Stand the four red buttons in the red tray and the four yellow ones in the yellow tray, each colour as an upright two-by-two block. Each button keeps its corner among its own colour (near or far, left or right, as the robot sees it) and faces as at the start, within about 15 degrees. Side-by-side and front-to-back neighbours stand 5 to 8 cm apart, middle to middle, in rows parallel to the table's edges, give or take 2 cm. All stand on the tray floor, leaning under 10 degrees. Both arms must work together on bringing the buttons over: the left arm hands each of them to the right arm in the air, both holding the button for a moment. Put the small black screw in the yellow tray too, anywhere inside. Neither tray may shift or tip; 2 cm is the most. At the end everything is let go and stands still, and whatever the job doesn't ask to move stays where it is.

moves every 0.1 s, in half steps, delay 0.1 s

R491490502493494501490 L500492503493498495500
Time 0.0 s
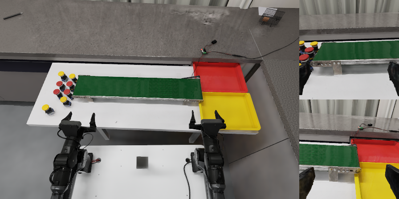C560 R561681339504515599600492498100 L418680334503514599600504496100

R481482506489490502490 L500482503486498491500
R465462515477482504483 L496466511474494486500
R452438521471476504487 L495446518467490478500
R442428528469472504482 L488440529466484477500
R436434533467470502487 L485442535465482478500
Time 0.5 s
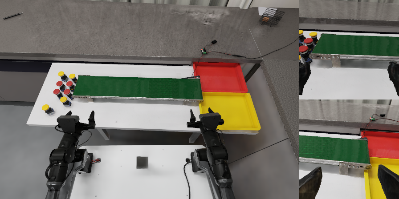C560 R553678341490533594599495513072 L417676336501532595600494502100

R433444536467472499482 L479450543465478478500
R431450537469474498487 L477454547465476478500
R428456537470476497482 L474460555466470479500
R427460535472478495487 L469462559467468484500
R427466532475480493488 L465468563471464485500
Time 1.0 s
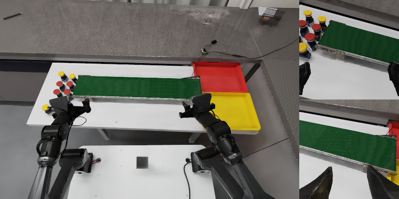C560 R538671348472556578594500533042 L412668345490556582596483523100

R426472531475480493494 L462474563471464488500
R425478529478480493500 L459482565472462490500
R423480528479480492500 L458486567474462491500
R421486522479480492500 L456490562479462494500
R421488516481482490500 L456492555482464497500
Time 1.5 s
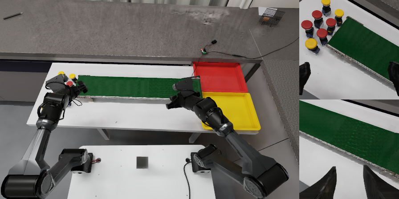C560 R522671353466572561589502546037 L406667360478573564585482550100

R421492511481482490500 L458496543484468500500
R422494508484484490500 L461492534489472502500
R425498505484484490500 L466490522491476502500
R426500501484486490500 L469488514493480504500
R429502496485486489500 L476484503496486504500
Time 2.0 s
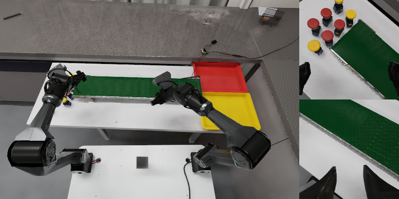C560 R504675356466583545582502558037 L401670369470579553575485565100

R428502491485486489500 L481480493497490505500
R431504489486486491500 L482478489500494506500
R434504486488486489500 L484478488500494506500
R437506481488488489500 L485478489500496506500
R438506478488488489500 L487478488501496507500
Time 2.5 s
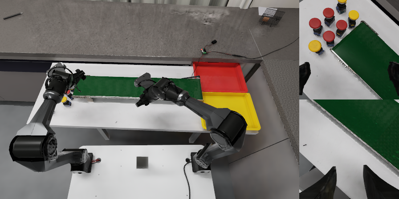C560 R488683355470590531575502566037 L400670370469580551573486567100

R442508477489488491500 L488482489500496506500
R445508474491488490500 L492486491
R448508471491490490500 L498488494
R448508468491490490500 L500492497
R452508467491490490500
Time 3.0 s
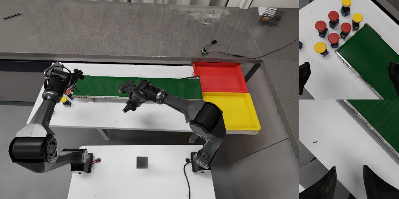C560 R473694350476595520569502573037 L399668368466579550572488568100

R457508466492490488500
R460510466492490488500
R461510465494492490500
R465510467494492490500
R471506467495492491500
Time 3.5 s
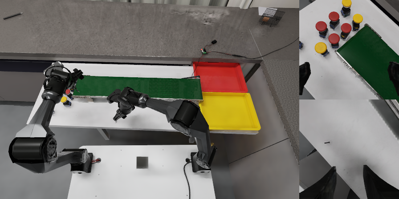C560 R462708344484598512563501578037 L399668368466579550572488568100

R484486476498496494500
R491478481497498497500
R491474484497498497500
R492474485
R495472488500498497500
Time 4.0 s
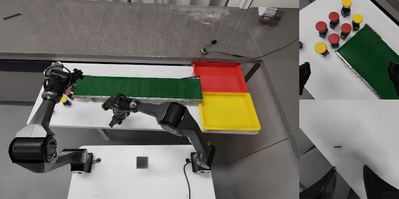C560 R457717341489599509560500580037 L399668368466579550572488568100

R498466491
R498458494500498500500
R499454496
R500450497
R501450499
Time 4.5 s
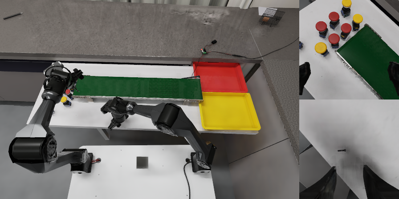C560 R456722339491599507560500580037 L399668368466579550572488568100

R499450499
R499452499
R500446500
R501442499
R503438500
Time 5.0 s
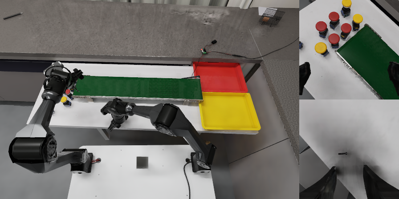C560 R455724339491599507559500580037 L399668368466579550572488568100

R503438500
R504438499
R504436499
R504440499
R504452499
R504474499
R501490499
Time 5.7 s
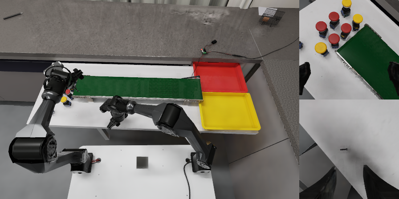C560 R455717339489599508560500580037 L399668368466579550572488568100

hold
hold
hold
hold
R491508502500492500495
R483516505500482500495
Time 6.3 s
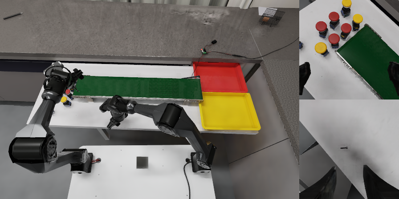C560 R455716339489599508559500581035 L399668368466579550572488568100

R478522506500470497500
R483530505499462496500
R491526502499472496500
R491522502499474499500
R490520504499476499500
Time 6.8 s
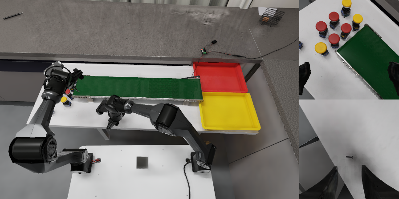C560 R451719340488599506542499591032 L399668368466579550572488568100

R488522505499474499500
R493520504499480499500
R494520505497486497500
R493518507497490497500
R495516507499494499500
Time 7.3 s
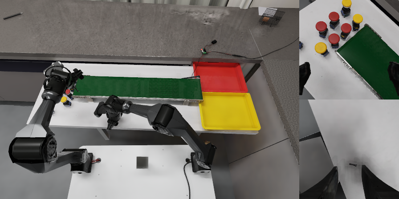C560 R448721340487599504529500596032 L399668368466579550572488568100

R500514506
R504512504
R502510506
R501510504
R501510504
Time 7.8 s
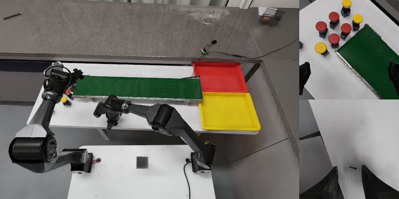C560 R448722341488599504528500596032 L399668368466579550572488568100

R501508504
R500504503
hold
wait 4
R503504500
R507508502
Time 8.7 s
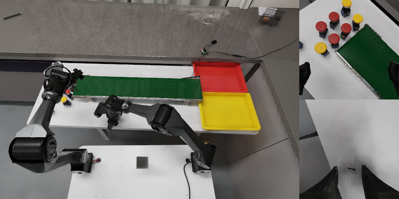C560 R448723341488599504528500596032 L399668368466579550572488568100

R508510501
R511512498
R509510498
R509508498
R509506498
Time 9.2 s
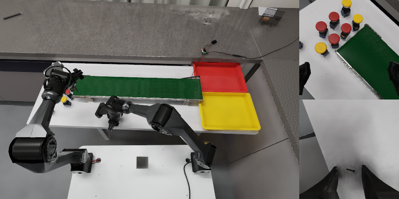C560 R449725341487599504528500596032 L399668368466579550572488568100

R509506498
R509506498
R509508498
R500500500500500500500
hold
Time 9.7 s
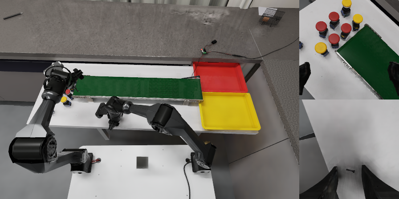C560 R449725341487599504528500596032 L399668368466579550572488568100

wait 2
R500502500500500500495
R500506500500500500495
R500506500500500500495
R500506500500500500495
R500506500500500500495
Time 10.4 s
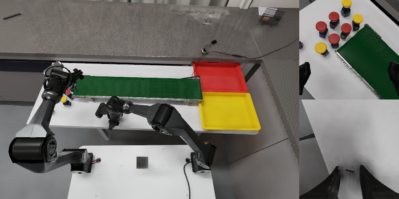C560 R449725342486599504528500596025 L399668368466579550572488568100

R501506499499500499495
R501506499499500499495
R500506497499500499495
R502506496499500499495
R502506496499500499495
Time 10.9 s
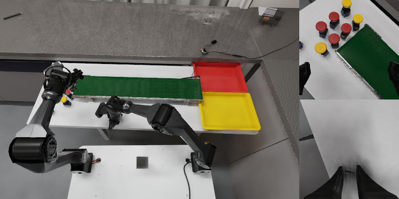C560 R449725342486599504528500596016 L399668368466579550572488568100

R502504496499500499495
R502504496499500499495
R502504496499500499495
R503504497499500499495
R503504497499500499495
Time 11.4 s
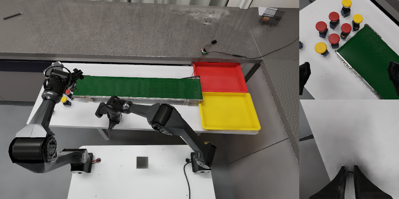C560 R449725342486599504528500596011 L399668368466579550572488568100

R502504496499500499495
R502504496499500499508
R503504497
R501504499
R501504499
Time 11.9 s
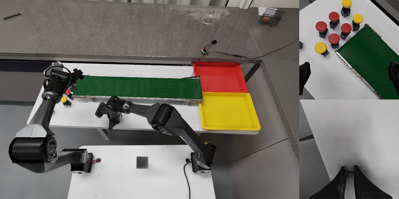C560 R449725342486599504528500596011 L399668368466579550572488568100

R500500500
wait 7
R501494499
R504486499
R513472497
R522458494
R523452493
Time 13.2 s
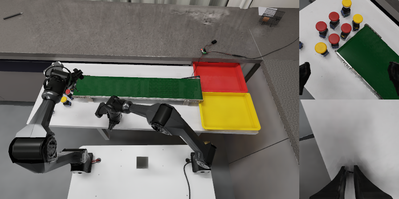C560 R450725341488599503528501596011 L399668368466579550572488568100

R521446497
R510450502504500507500
R502460506504500507500
R499468508505500506500
R498472510505500506500
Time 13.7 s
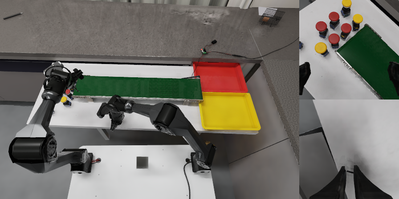C560 R453721339489599502528502596011 L399668368466579550572488568100

R498472510505500506500
R498472510505500506500
R498476510504500504500
R498486507
R500494506
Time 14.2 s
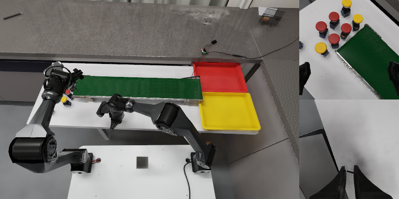C560 R453718340487599503528501596011 L399668368466579550572488568100

R500498503
hold
R503486503 L497502503500498500490
R507472502 L495502507497496500490
R528460502500502500500 L492506512497492500483
R547452501 L488510516494488500487
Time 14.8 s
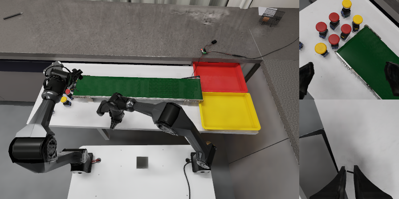C560 R454714340486599503528501596011 L398667369465579550571487569084

R566464503499504499500 L485516519493488501482
R576478502499506499500 L485518519492486499487
R581490504497506497500 L485518519493488501482
R576496505499506499500 L483518517493486501488
R575502506499506499500 L482518516493486501492
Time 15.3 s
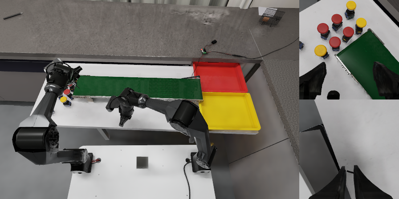C560 R469707342486599504531500595011 L396669374461581545565490575055

R576508505499506499500 L484516515493486501500
R576510505497506500500 L482516513493486501500
R576512505497506500500 L482516513493486501500
R575512503497506500500 L481516512493486504500
R574514502497506500500 L480516510493486504500
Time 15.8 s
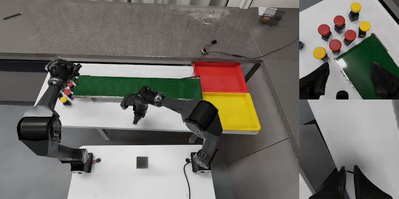C560 R486705343486599506535499594011 L394672378458582539558492581052

R574516502496506498500 L480516510493486504500
R575518503496506498500 L481516509494486502500
R576518502496508498500 L481516509494486502500
R576518502493508498500 L480516507494486502500
R575518500493506498500 L478516506493486504500
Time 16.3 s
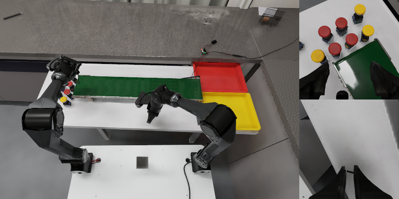C560 R503704345486599507540499592011 L391675382454582534552494585052

R575520500493506498500 L478516506493486504500
R575520500493506498500 L479514503494486505500
R575522500493506498500 L479514503494486505500
R575522500493506498500 L479514503494486505500
R575522500492506497500 L479514503494486505500
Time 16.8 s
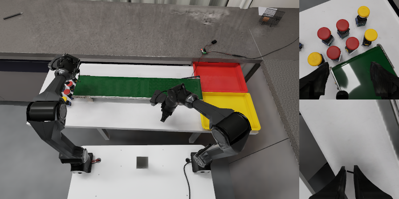C560 R520703346486599508543499590011 L389679386451582529546496589052

R574522499490506498500 L479512500494486505500
R575522498490506498500 L477512499494486505500
R575524495487506498500 L477512499494486505500
R576524492487506498500 L477512499494486505500
R576524492486506499500 L479512497494486505500
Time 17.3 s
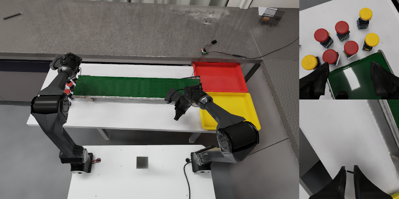C560 R537703348487599511547497588011 L386683389448582525540498592052

R573524492486506499500 L478510496495486507500
R573524492484506500500 L478510496495486507500
R573524492486506502500 L478508496495488507500
R571524490484506503500 L479508494495488507500
R570522492484504503500 L479508494495488507500
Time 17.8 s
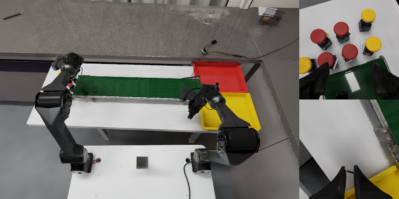C560 R554703350489599512552495586011 L384688392445581521535499594052

R568522493486504505500 L479508494495488507500
R570522497486506505500 L478508493495488507500
R569524500486506505500 L479508492495488507500
R568526499485506508500 L479508492495488507500
R567536500485506508500 L479506492495488507500
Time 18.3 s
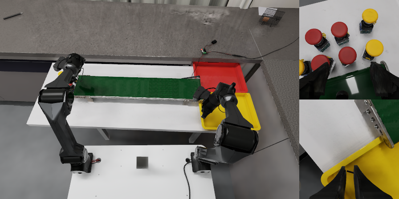C560 R571702351491599513555494583011 L383693395443581518530500595052

R565544498485506510500 L479506492495490507500
R554562500485506510500 L481506490495490507500
R544572501488506511500 L481504490495490507500
R523564501490504509500 L484496488495492507500
R508564501491504508500 L484494488497494505500
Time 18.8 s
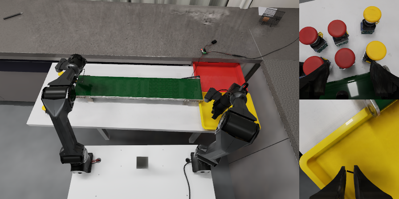C560 R585708351491599511558496582011 L381698397442580515527502596052

R496568496490504509500 L485492486497494505500
R492570491488504511500 L485492486497494505500
R489566491488504511500 L487492488497494505500
R488558489490504509500 L487490488497494505500
R487554488490502509500 L487488488497496505500
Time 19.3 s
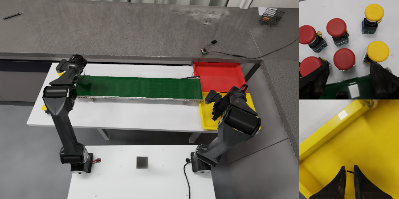C560 R586715352492599511558496581011 L381700397442580513526503597052

R485550486488502511500 L487486488500496506500
R484544488489502512500 L488484487500496506500
R484544488489504512500 L488486487498496504500
R485546486488504511500 L488488484497496505500
R484548485488502511500 L487488485497496505500
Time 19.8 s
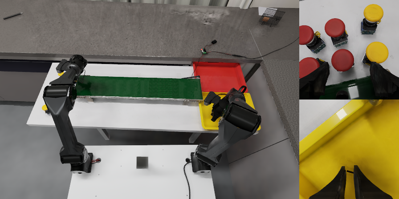C560 R586719352491599511558496581011 L380700397441580514525502597052

R484542485488502511514 L490488485497496505500
R484536485488502511511 L490486485498496504500
R484532485488504511505 L490484485498496504500
R483530483488504511500 L490482485498496504500
R484530485488504511500 L490482485497496505500
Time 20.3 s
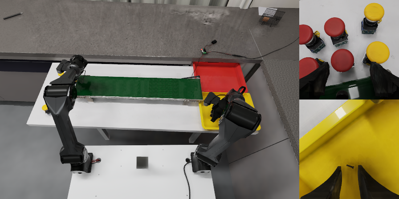C560 R586720353491599512558496581022 L380701398441580514525502597052

R484532485488504511500 L491484484497496505500
R487524485491502508500 L492484485
R491514490494502505500 L495488488
R495506494 L498494491
R497504497 L499500496
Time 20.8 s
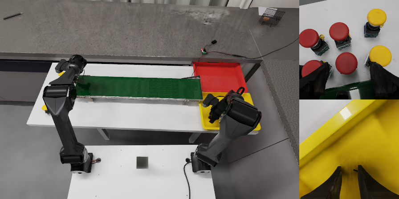C560 R584723351488599507559501581022 L379699396439579512524503597052

hold
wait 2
L495508494
L491516490
L486524493
L487526503
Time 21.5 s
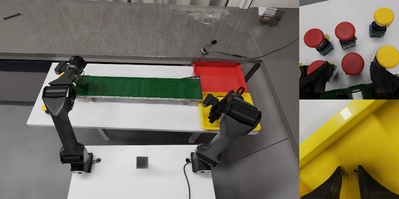C560 R584724351487599507559501581022 L377701393439578510522506597052

L490524509
L492526509
L494528508
L494530508
L495530507
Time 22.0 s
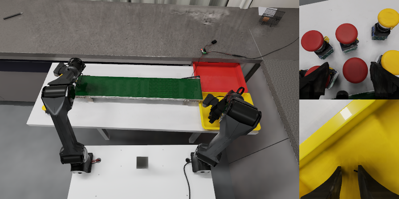C560 R584724351487599507559502581022 L375704394438578511523504597052

L497526508
L498524507
L498520507
L501516507
L502514506
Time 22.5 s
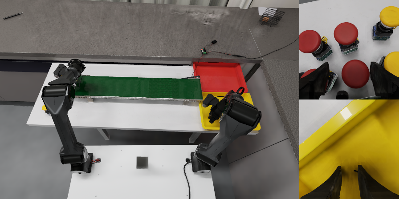C560 R584724351487599507559502581022 L374706394438578511523504597052

L502514506
L502514506
L502512506
L503510503
L501506501
hold
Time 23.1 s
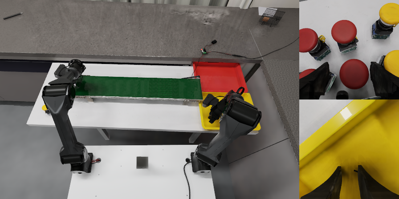C560 R584724351487599507559502581022 L374707395439578512524504597052

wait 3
L504500504
L508500509
L505498506
L501494504
L503494503501500499470
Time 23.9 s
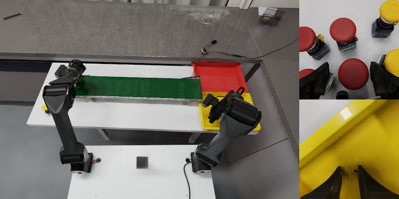C560 R584724351487599507559502581022 L374708395439579511524504597052

L504492504501500499470
L504492504501500499484
L504494504501500499486
L504492504501500499486
L504494504501500499486
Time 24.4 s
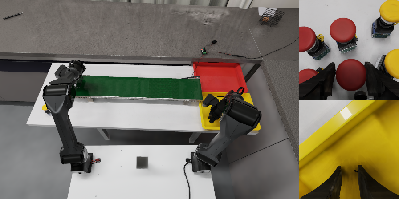C560 R584724351487599507559502581022 L374708395439579511524504597037

R500486503 L503480503
R500474503 L501468501
R499450511504496499500 L499444499
R504428523509494495500 L496420498
R506412540518490490500 L495408497
